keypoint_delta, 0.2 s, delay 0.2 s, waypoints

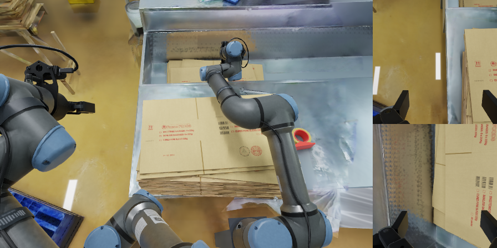R 228 913 1027, -3 74 67, 4 67 -74, 88. L -340 529 348, -3 88 47, 100 0 5, 87. Camera 1047, 0 87 50, 100 0 0

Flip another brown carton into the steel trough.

R468488479492555466497512436
